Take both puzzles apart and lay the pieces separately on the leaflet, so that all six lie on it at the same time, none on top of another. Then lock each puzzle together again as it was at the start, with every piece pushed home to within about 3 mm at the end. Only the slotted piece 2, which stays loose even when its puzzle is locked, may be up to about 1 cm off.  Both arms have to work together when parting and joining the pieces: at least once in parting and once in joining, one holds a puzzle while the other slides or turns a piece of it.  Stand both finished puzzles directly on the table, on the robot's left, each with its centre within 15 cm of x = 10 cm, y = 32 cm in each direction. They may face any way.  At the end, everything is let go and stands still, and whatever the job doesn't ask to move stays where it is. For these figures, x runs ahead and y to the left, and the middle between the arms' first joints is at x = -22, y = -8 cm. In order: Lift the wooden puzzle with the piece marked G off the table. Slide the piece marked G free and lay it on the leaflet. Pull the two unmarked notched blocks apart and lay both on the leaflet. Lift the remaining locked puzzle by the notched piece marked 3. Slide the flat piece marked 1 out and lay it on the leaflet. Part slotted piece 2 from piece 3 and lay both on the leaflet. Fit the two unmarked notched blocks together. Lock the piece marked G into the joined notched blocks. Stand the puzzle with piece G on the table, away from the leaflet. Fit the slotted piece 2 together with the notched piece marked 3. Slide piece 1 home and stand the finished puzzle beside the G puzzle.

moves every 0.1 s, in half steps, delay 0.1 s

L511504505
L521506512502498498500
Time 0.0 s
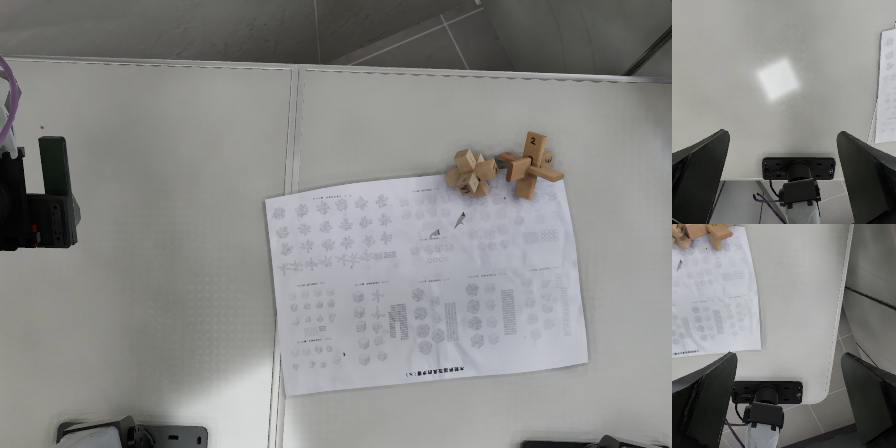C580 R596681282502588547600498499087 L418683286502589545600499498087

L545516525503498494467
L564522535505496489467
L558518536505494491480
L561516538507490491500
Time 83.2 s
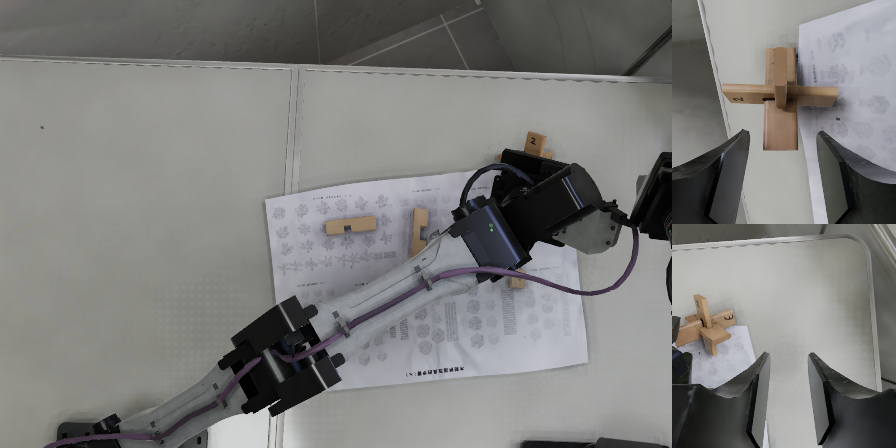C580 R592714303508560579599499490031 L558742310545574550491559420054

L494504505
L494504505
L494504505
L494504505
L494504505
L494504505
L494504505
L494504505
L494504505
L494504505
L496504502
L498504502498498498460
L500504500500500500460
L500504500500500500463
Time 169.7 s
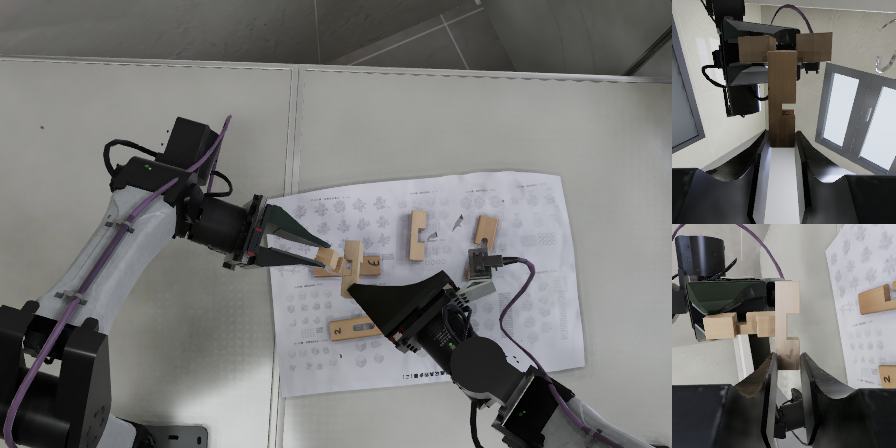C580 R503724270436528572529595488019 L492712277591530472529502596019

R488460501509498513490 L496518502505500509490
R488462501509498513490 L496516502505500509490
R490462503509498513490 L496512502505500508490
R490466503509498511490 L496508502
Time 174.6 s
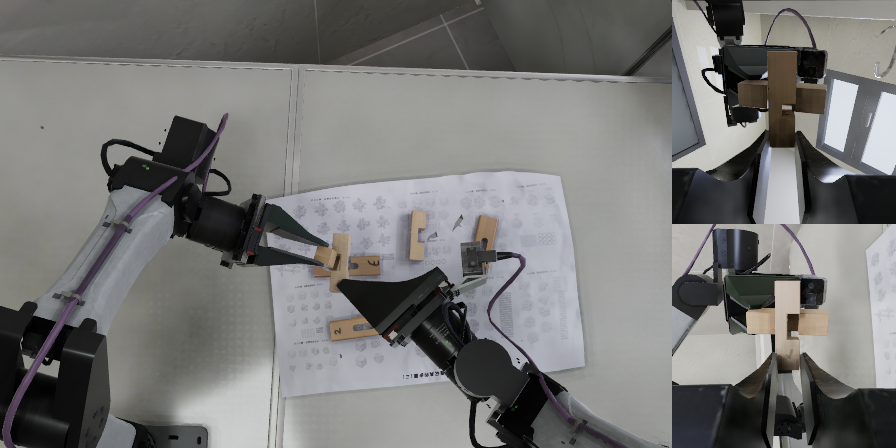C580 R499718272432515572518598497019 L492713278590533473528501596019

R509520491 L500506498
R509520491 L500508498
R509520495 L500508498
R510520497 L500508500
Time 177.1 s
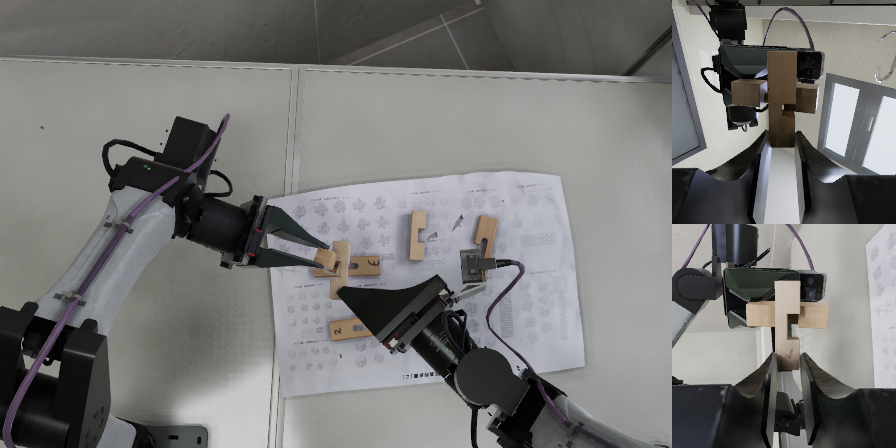C580 R499719270431513572517599498019 L492714277589535472529501596019

R506512501
R506512503
R506512503
R506512503
R506512503
R507512505
R507514509
R509516511
R510516515496502500490
R510518517
R512518517
R512520515
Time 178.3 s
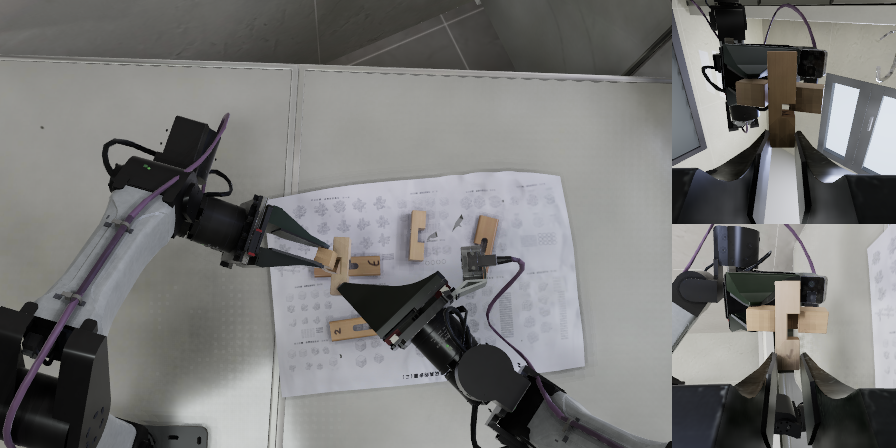C580 R499719271431512572515599498019 L492714277589535472529501596019

R509522511
R509522509
R509522507496502496490
R509522505496504496490
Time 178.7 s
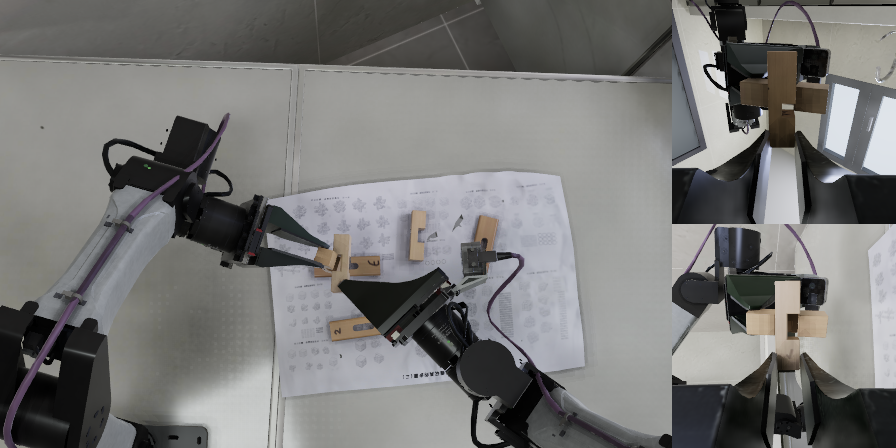C580 R499719272431511571515599499019 L492714277589535472529501596019

R508522503496504496490
R506524499493504495490
R506522497493504495490
R505522493493504495490
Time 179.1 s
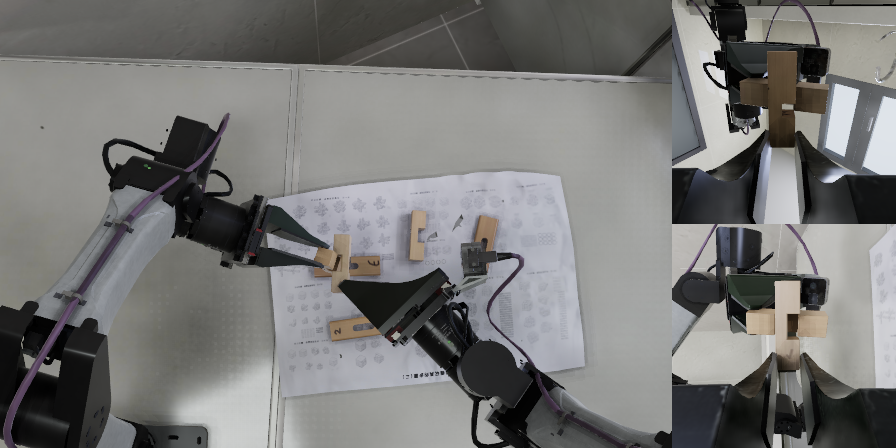C580 R499719272431510571514599499019 L492714277589535472529501596019

R505524491493504495490
R505524489493502495490
R505524493493504493490
R505524493493502493490
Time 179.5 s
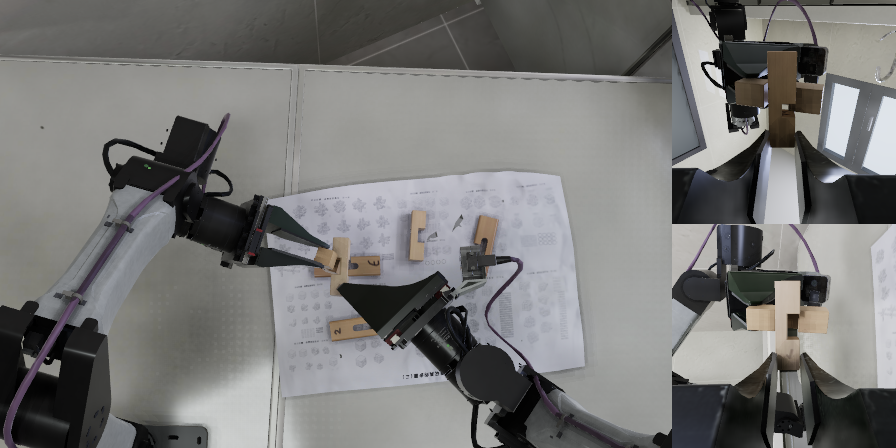C580 R499719271431510572513599499019 L492714277589535472529501596019

R506524495493502493490
R506524495493502493490
R506524495493502493490
R506524495495502492490
R506524495495502492490
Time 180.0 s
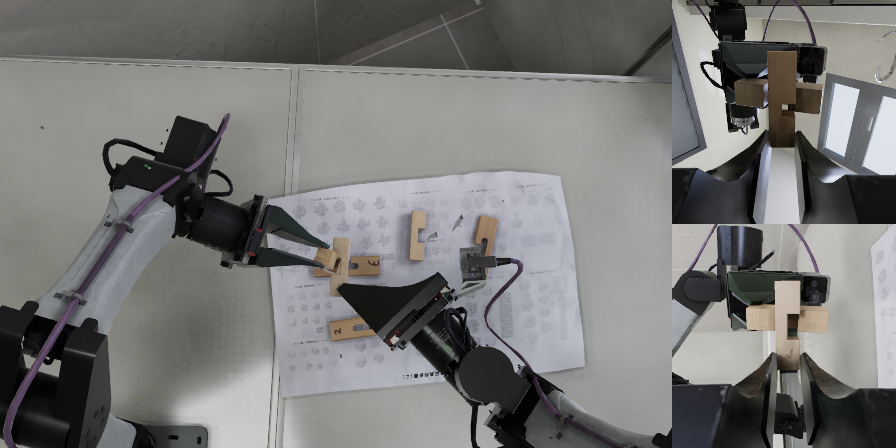C580 R499719270431510572513599499019 L492714277589535472529501596019

R506524495493502493490
R506524495493502493490
R506524495493500493490
R506524495493500493490
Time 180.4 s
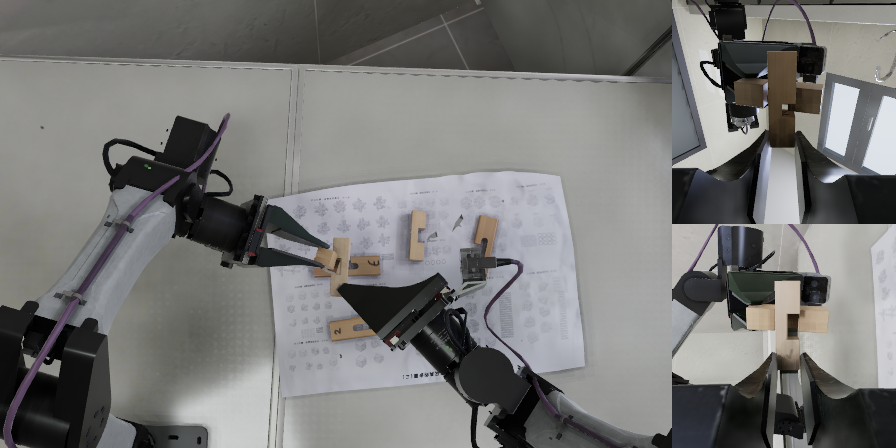C580 R499719270431510572513599499019 L492714277589535472529501596019

R506524495493500493490
R506524495493500493490
R506524495493500493490
R506524495493500493490
R506524497497502490490
R504524498499506490490
R502522500503510490490
R502522502509514487490
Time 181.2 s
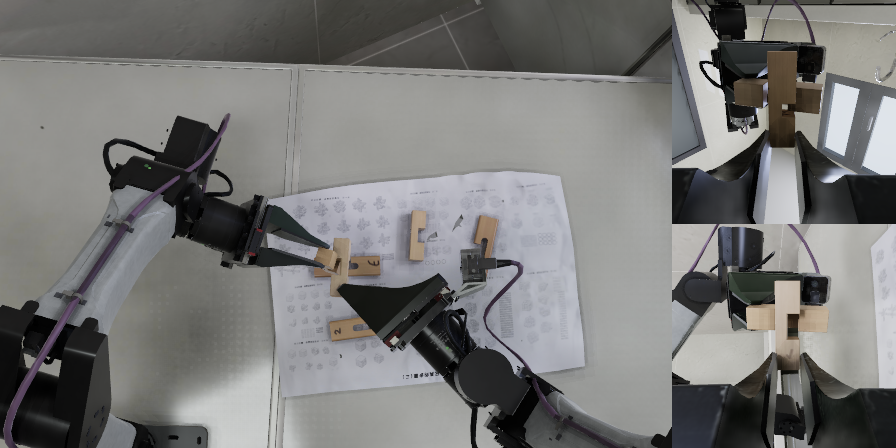C580 R499719270433510573513599498019 L492714277589535472529501596019

R503522506511516487490
R501520508513516487490
R503520510511514489490
R503518512507512489490
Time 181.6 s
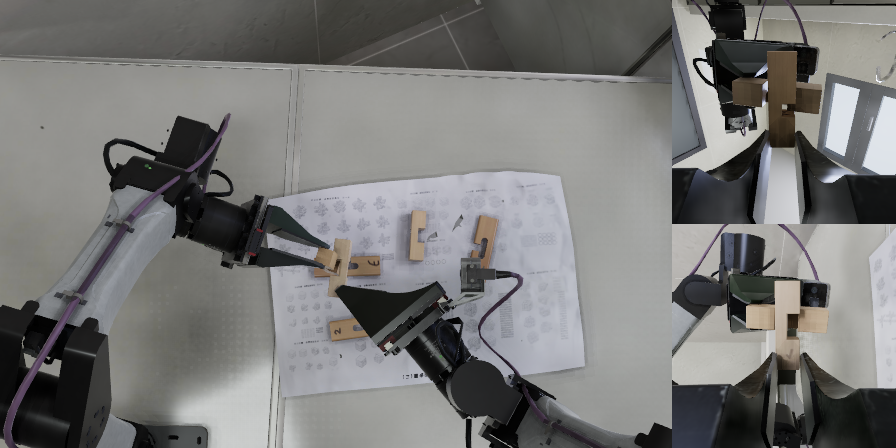C580 R498720270437507578514599502019 L492714277589535472529501596019

R506518513505512489490
R506516515503510490490
R506516517503512490490
R506518519503512490490
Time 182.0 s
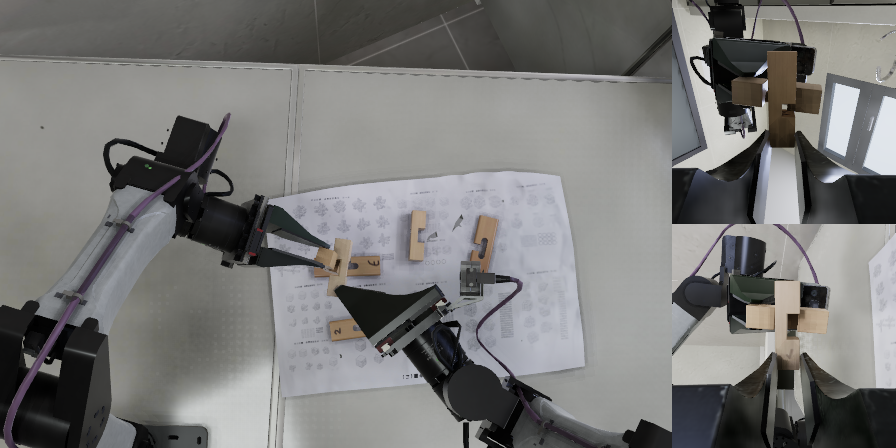C580 R498720270438506578514599503019 L492714277589535472529501596019

R506516519503512490490
R506516519503512490490
R508516519503512490490
R508516519503512490490
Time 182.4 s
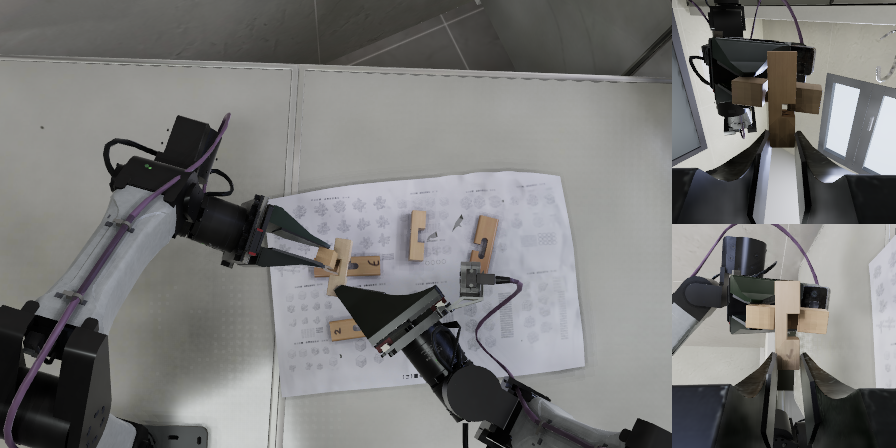C580 R498720270439506579514599504019 L492714278589535472529501596019

R506516519501512490490
R508516519501512490490
R508516519501512490490
R508516519501512490490
R508516519501512490490
R508516519501512490490
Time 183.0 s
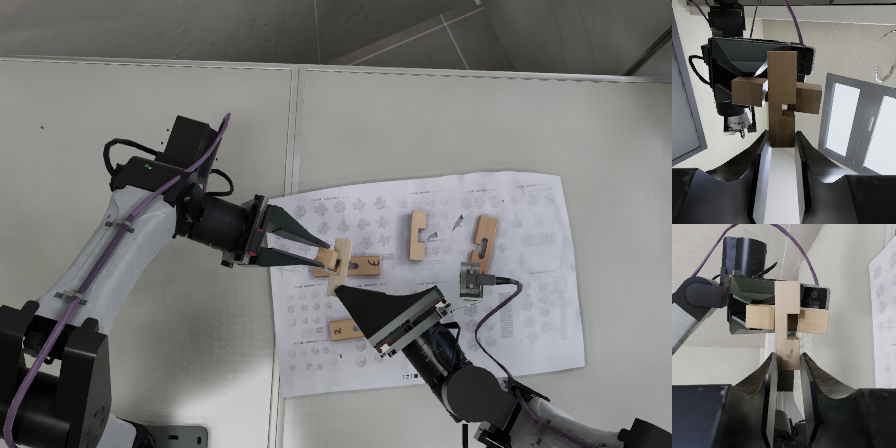C580 R498720270439506579514599504019 L492714278589535472529501596019

R506516519501510490490
R508516519501510492490
R506516515499508492490
R508516513499506492490
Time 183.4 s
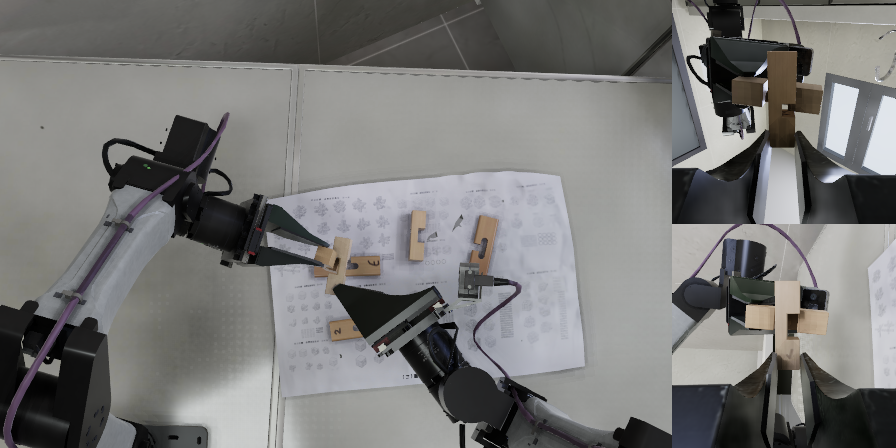C580 R498720271440505580515599505019 L492714278590535473529501596019

R508514513497506492490
R507514511497506492490
R507516511497506494490
R507514511497506494490
R507514511497506494490
R507514511497506494490
R507516511497506492490
R507516511497506492490
R507514511497506494490
R507514511497506494490
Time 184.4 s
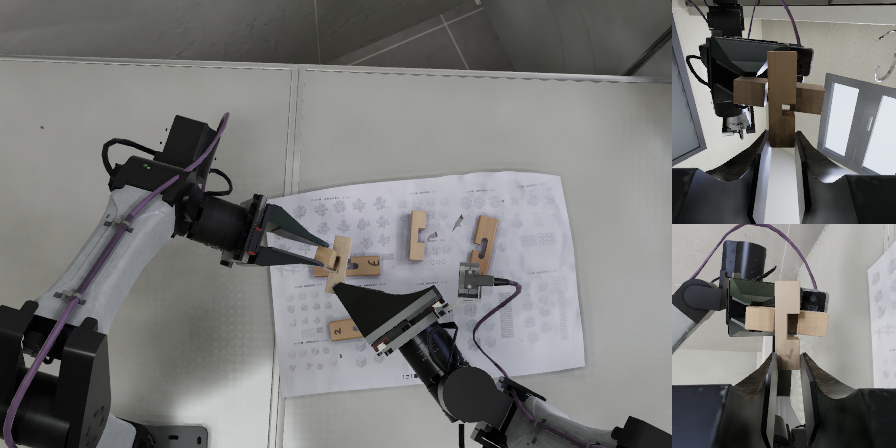C580 R498720271441505581516599505019 L492714278590535473529501596019

R509514511497504494490
R509514513497504494490
R509516513497504494490
R512516517499504494490
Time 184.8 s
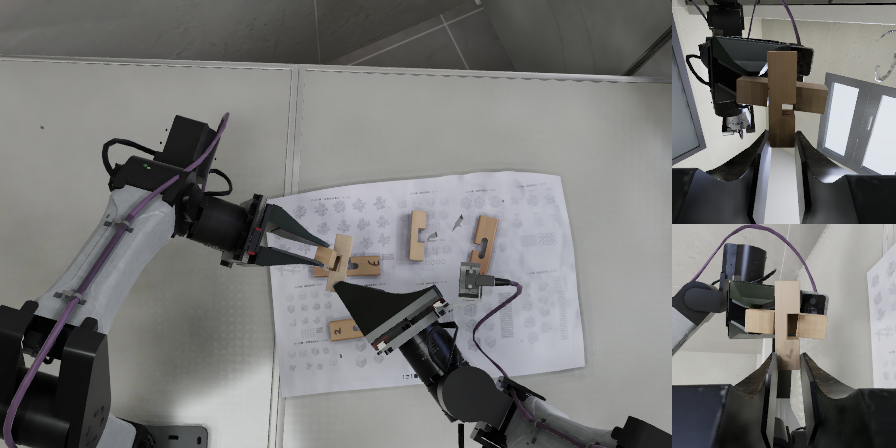C580 R498720271442505581516599505019 L492714278590535473529501596019

R512514521499504494490
R515514523499504494490
R515514523499504492490
R515514523499504492490
R515512523499506494490
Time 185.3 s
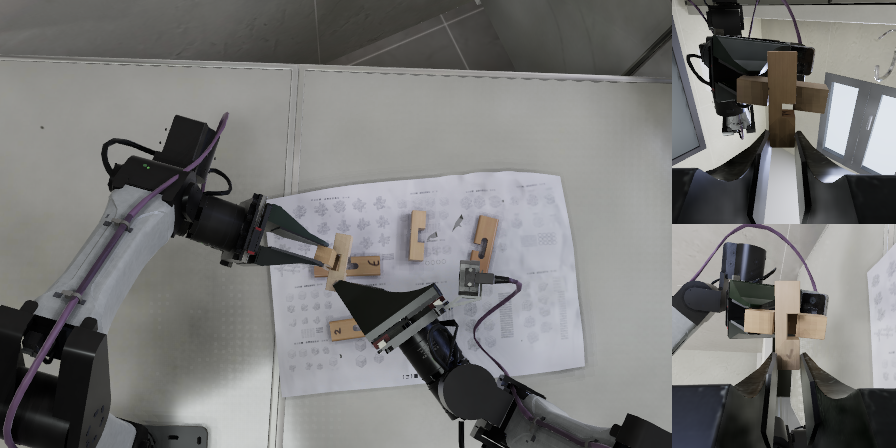C580 R498720272441505580516599506019 L492714278590535473529501596019

R514514519497508494490
R514514517497510494490
R512514515495512494490
R509514511495514494490
R509514509493514495490
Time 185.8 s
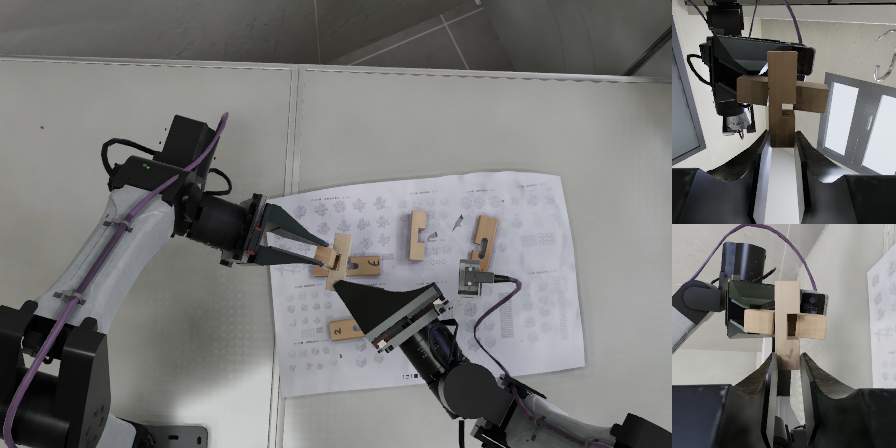C580 R498720272441505581516599505019 L492714278590535473529500596019

R509514509494514497490
R509514507494510497490
R509514507494510497490
R509514509494508497490
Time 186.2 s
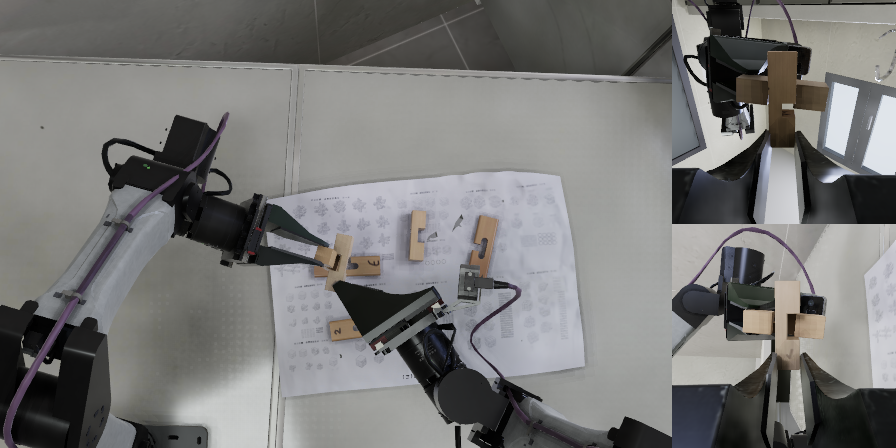C580 R498721271444506583516599504019 L492714278590535473529501596019

R509514509494508497490
R509512509496506496490
R509512509496506496490
R509512509496506496490
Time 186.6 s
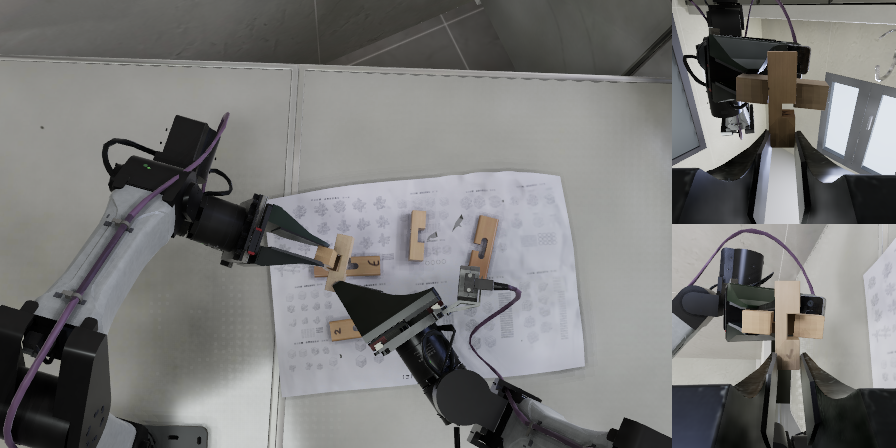C580 R498721271444506583516599504019 L492714278590535473529501596019

R509512509496506496490
R509512509496506496490
R509512509496506496490
R509512509496506496490
R507508509498506496490
R507506509498506496490
R507506509498506496490
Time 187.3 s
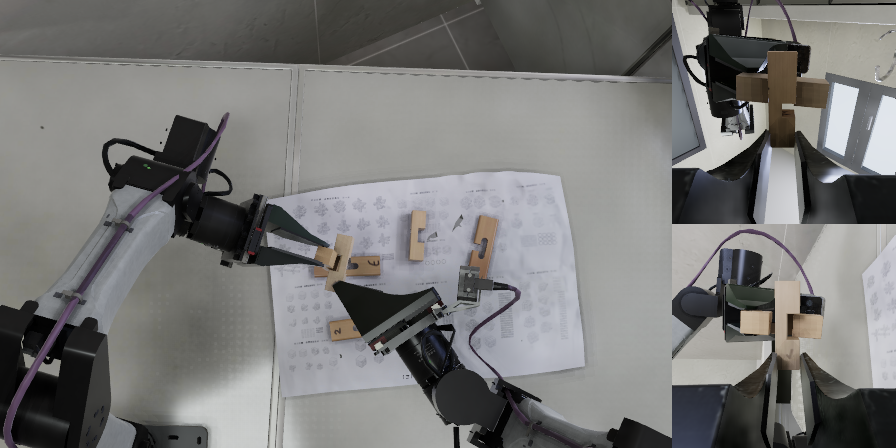C580 R498721271444507583516599503019 L492714278590535473529501596019

R509506509
R509504509
R509502509
R509502509
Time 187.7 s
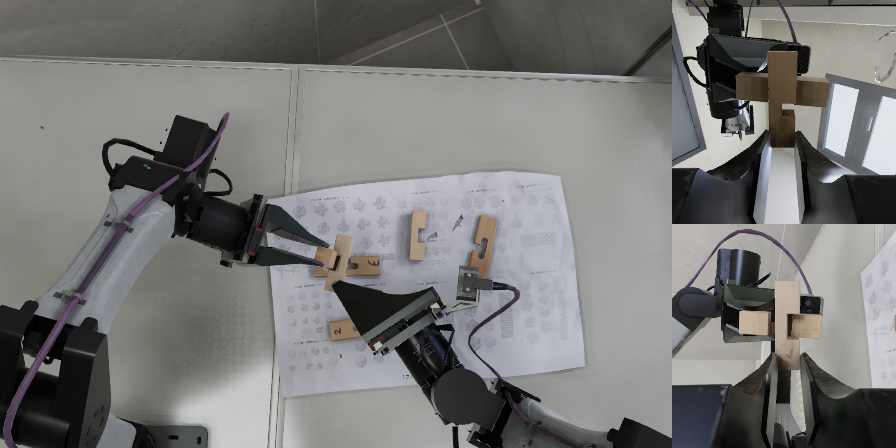C580 R498721271445508583516599502019 L492715278589535473529501596019

R509502509
R509502507
R509502507
R509502507
R509502507
R507500507500506500490
R505500506498510500490
R503500506496512500490
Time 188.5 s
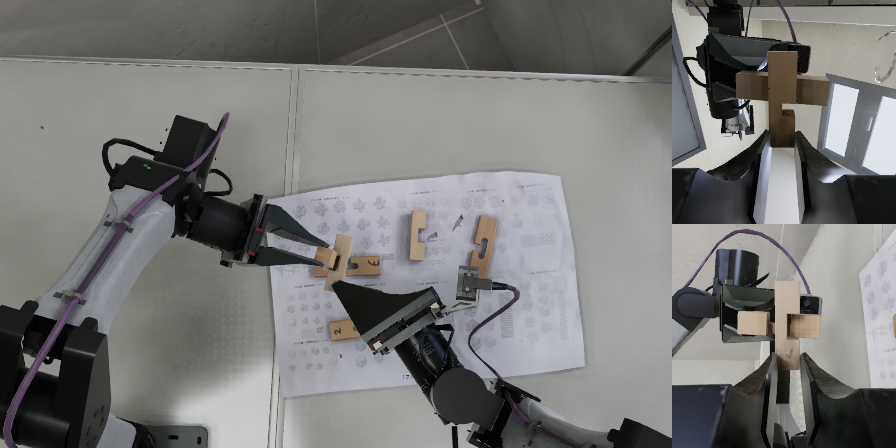C580 R498722271445508583517599501019 L492715278589535473529501596019

R498500504496514500490
R496498504496514500490
R494498505496512502490
R492496505496510504490
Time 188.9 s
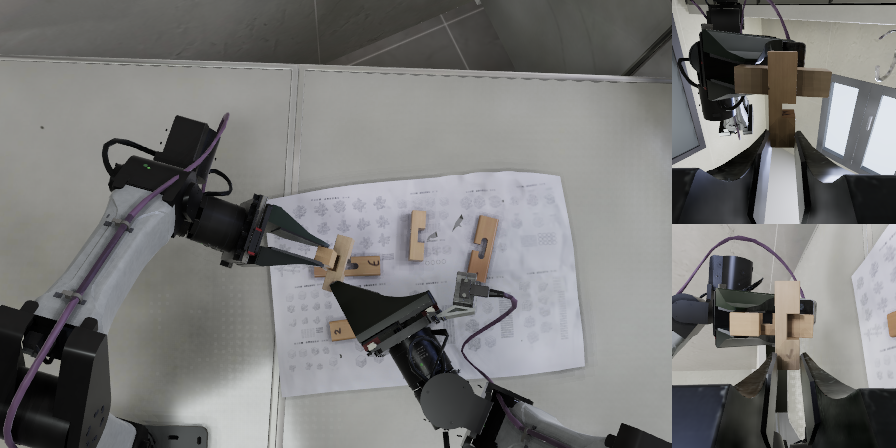C580 R497723271450511586519598498019 L492714278590535473529501596019

R491494505498506504490
R489494507499506506490
R487496506501504506490
R485498506
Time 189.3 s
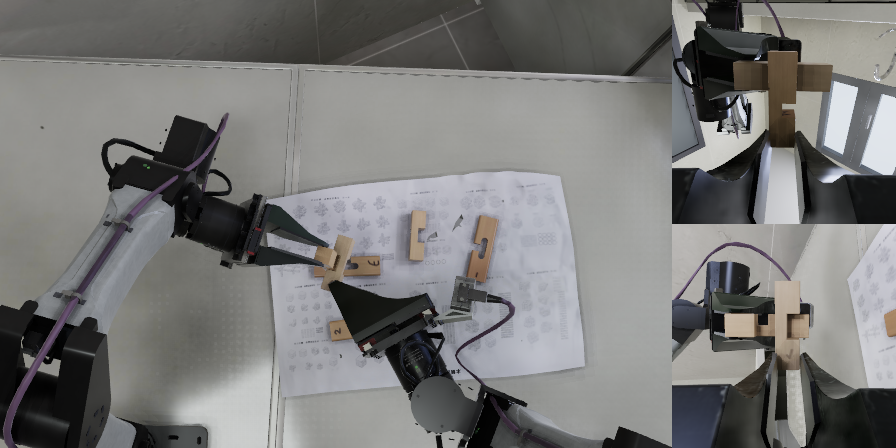C580 R497723272453512588518598496019 L492714278590535473528501596019

R487498506
R488496503
R488496503 L504498498
R488496503 L504498496
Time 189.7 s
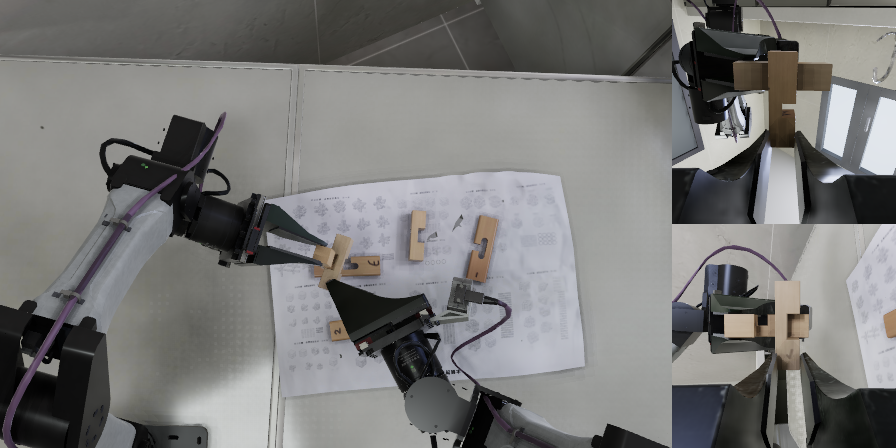C580 R496724272454512588518598496019 L491715278589536473528501596019

R488496503 L504498496
R490494503 L504496496
R490494503 L504496496
R490494503 L504496496
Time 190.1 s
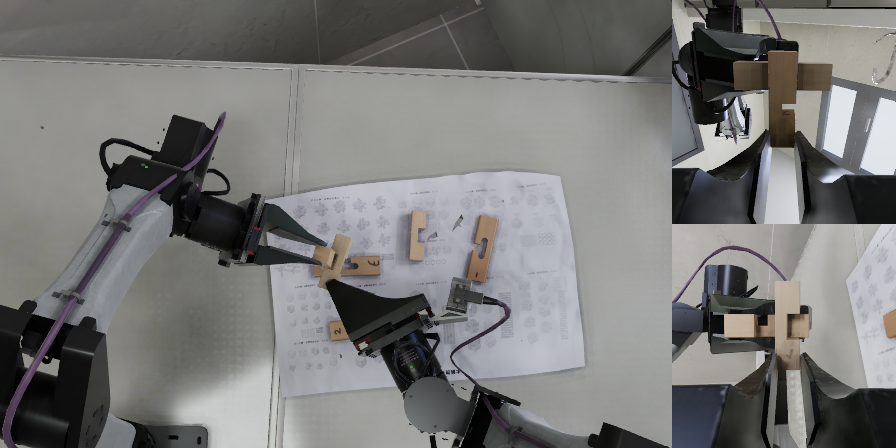C580 R496724272455512588518598496019 L491715278590536473528501596019

R490494503 L504496496
R490494503 L504496496
R490494503 L504496496
R490494503 L504496496
R490494503 L504496496
R490494503 L504496496
R490494503 L504496496
R490494503 L504496496
R490494503 L504496496
R490492503 L504496496
R490492503 L504496496
R490490501501496506490 L504496496
R490486501501496506490 L504496496
R490484501501496508490 L504496496
R492480501503496508490 L504496496
R490480501503496508490 L504496498
R488478501503496510490 L504496498
R486478504503496510490 L504496498
R484480504503496510490 L504496498
R482480504503496510490 L504496498
R482480504503496510490 L504496498
R482480504503496510490 L504496498
R482480504503496510490 L504496498
R482480504503496510490 L504496498
R482480504503496510490 L504496498
R482480504503496510490 L504496496
R482480504503496510490 L504496496
R482480504503496510490 L504496496
R482480504503496510490 L504496496
R482480504503494510490 L504496496
R482480504503494510490 L504496496
R482480504503494510490 L504496496
R482480504503494510490 L504496496
R482480504503494510490 L504496496
R482480504503494510490 L504496496
R482480504503494510490 L504496496
R484480504503496510490 L504498496
R484480504503496510490 L504496496
R488480501503496510490 L504496496
R494480501503496510490 L504498496
R498480498503496510490 L504498496
R500480498503496510490 L504496496
R502480498503496510490 L504498496
R504480498503496510490 L504498496
R504480498503496510490 L504498496
R504480498503496510490 L504498496
R502480498503496510490 L504498496
R502480498503496510490 L502498496
R502480498503496510490 L502498498
R502480498503496510490 L502498498
R502480498503496510490 L504498496
R502480498503496510490 L504498498
R502482498503496510490 L502498498
R502482498503496510490 L502498496
R502482498503496510490 L502498496
R502482498503496510490 L502498496
R502482498503496510490 L502498498
R502480498503496510490 L502498498
R502482498503496510490 L502500498
R502482498503496510490 L502500498
R502482498503496510490 L502498498
R502482498503496510490 L502500498
R502482498503496510490 L502500498
R502482498503496510490
R502482498503496510490
R502482498503496510490
R502482498503496510490
R502482498503496510490
R502482498503498510490
R502480498503498510490
R502480498503498508490
R500478498503498508490
R500478498503498508490
R500478498503500508490
R500478498503500508490
